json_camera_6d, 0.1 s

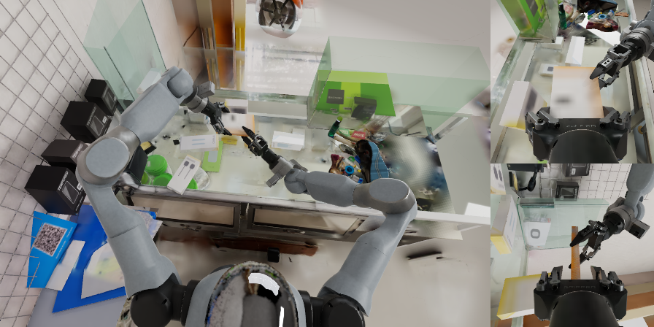R -11 -128 1019, -72 -68 9, 20 -33 -92, 54. L -57 -157 1032, 55 31 77, 3 92 -39, 90. Camera 1038, 1 -44 -90
{"right": {"position": [-0.011, -0.128, 1.019], "rotation": [-0.660, 0.648, -0.380, 0.203, -0.333, -0.921], "gripper": 0.054}, "left": {"position": [-0.057, -0.157, 1.032], "rotation": [0.833, -0.237, -0.500, 0.029, 0.921, -0.389], "gripper": 0.090}}

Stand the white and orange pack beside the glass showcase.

{"right": {"position": [0.010, -0.109, 1.020], "rotation": [-0.664, 0.644, -0.380, 0.198, -0.339, -0.920], "gripper": 0.055}, "left": {"position": [-0.057, -0.157, 1.032], "rotation": [0.833, -0.237, -0.500, 0.030, 0.921, -0.387], "gripper": 0.050}}
